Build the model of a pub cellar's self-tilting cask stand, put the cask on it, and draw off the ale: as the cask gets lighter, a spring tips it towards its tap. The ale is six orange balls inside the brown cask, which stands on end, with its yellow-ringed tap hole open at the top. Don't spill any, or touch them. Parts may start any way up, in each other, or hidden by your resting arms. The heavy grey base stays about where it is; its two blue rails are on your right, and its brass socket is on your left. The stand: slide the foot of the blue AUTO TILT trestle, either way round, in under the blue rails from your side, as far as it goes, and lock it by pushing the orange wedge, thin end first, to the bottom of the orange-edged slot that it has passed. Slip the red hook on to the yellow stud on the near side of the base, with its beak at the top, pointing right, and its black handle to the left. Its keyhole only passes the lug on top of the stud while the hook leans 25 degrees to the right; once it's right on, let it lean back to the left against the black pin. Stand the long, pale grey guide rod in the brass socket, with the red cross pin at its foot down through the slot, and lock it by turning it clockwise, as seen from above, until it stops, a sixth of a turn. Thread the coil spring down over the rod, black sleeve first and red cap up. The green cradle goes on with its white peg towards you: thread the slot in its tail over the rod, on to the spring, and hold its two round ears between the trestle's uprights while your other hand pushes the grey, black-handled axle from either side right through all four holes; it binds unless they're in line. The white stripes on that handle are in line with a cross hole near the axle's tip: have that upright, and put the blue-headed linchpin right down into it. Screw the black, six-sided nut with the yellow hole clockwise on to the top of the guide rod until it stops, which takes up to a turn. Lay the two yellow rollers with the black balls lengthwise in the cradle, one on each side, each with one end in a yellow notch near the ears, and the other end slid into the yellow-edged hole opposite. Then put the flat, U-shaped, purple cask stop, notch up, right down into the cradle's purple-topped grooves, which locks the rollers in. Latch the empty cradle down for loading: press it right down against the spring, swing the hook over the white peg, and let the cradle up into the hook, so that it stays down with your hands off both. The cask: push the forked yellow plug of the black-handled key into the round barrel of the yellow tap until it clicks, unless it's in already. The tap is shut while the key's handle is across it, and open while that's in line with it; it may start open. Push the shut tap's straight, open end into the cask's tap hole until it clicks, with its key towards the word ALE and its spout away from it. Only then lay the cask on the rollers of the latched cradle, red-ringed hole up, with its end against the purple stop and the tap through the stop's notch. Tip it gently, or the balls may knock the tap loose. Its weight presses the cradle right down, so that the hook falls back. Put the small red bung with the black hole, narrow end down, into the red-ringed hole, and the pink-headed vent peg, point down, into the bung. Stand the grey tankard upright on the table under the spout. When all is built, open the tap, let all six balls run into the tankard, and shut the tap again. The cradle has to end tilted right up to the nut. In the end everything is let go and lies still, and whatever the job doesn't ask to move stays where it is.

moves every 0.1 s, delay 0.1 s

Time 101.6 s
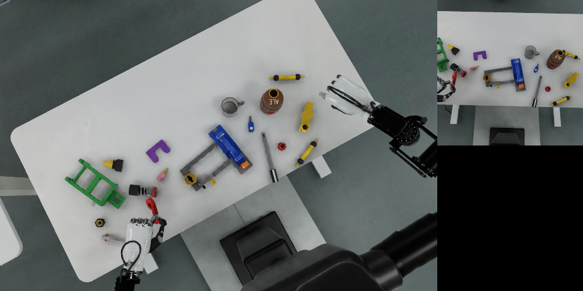C583 R584788321465593484425483564025e661735252 L461825230569554548473458586016e448756141

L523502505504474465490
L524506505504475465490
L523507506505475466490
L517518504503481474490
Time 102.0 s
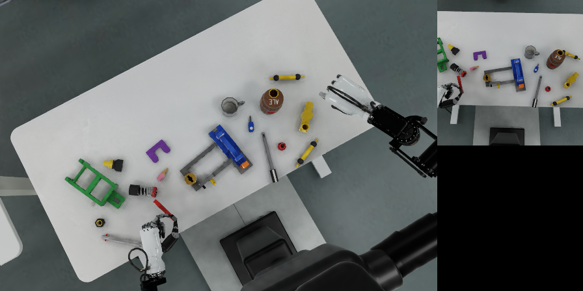C583 R584788321465593484425483564025e661735252 L469826233562515577427477564016e455771134

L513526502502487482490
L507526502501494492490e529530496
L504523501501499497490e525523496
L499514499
